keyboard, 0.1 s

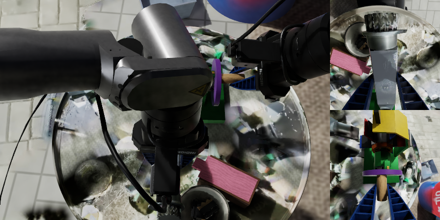R 145 653 360, -52 83 18, 1 -21 98, 20. L 7 651 187, -1 98 -20, -100 0 3, 41. Camera 797, 0 91 41, 100 0 0

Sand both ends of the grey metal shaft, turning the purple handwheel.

R> x20 L> x41
